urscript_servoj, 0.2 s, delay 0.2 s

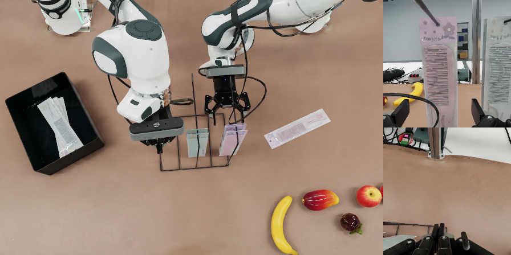R joints 29 31 13 -82 -31 130 45, 648 -69 282, 44 0 -90, 17 -98 9, 6. L joints -7 44 -48 -129 137 83 -144, 536 142 169, 100 6 -6, 6 -100 -4, 89. Camera 864 28 1052, -34 -1 -94, 0 100 -1
servoj([0.5043, 0.5413, 0.2212, -1.4366, -0.5331, 2.2753, 0.7782]) # right
rq_move(239) # right
servoj([-0.1264, 0.7603, -0.8341, -2.2585, 2.3900, 1.4460, -2.5199]) # left
rq_move(2) # left

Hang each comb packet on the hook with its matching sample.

servoj([0.5022, 0.5460, 0.2253, -1.4320, -0.5242, 2.2653, 0.7700]) # right
rq_move(255) # right
servoj([0.2886, 0.3155, -1.1819, -2.5295, 2.0466, 1.9507, -2.2404]) # left
rq_move(0) # left
